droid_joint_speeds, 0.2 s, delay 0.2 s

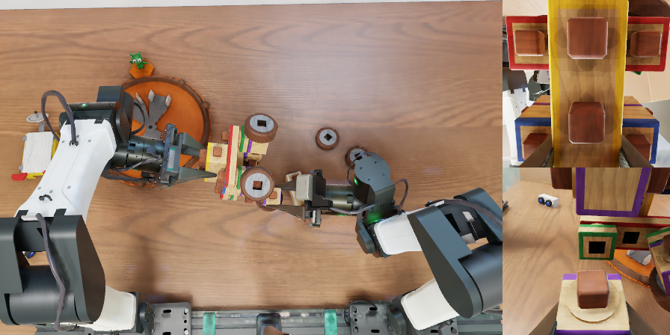R joints 21 99 16 65 -63 -25, 223 -9 124, 10 98 -15, 99 -8 15, 31. L joints -1 96 64 -69 68 -73, 263 102 198, -4 -93 -38, 99 -8 9, 31. Camera 23 33 887, 32 0 -95, -1 -100 0

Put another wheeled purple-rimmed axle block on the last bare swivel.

[0.00, 0.02, 0.00, 0.02, 0.00, 0.00, 1.00, 0.00, 0.00, 0.00, 0.00, 0.00, -0.01, 1.00]
